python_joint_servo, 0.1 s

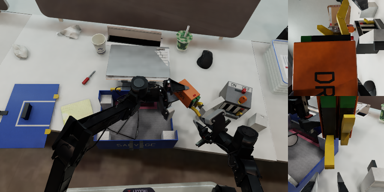R joints -11 46 23 -5 -41 -17, 280 -244 156, 78 51 -36, 54 -84 -3, 24. L joints -40 128 91 35 46 92, 379 -189 207, 5 -100 0, -1 0 -100, 68. Camera 4 8 850, 49 -5 -87, -4 -100 4
right.servo_j([-0.189, 0.806, 0.396, -0.086, -0.711, -0.303])
right.gripper.move(0.024)
left.servo_j([-0.704, 2.234, 1.596, 0.612, 0.812, 1.599])
left.gripper.move(0.068)

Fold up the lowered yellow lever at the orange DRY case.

right.servo_j([-0.210, 0.796, 0.347, 0.038, -0.751, -0.271])
right.gripper.move(0.020)
left.servo_j([-0.704, 2.234, 1.595, 0.614, 0.811, 1.599])
left.gripper.move(0.027)
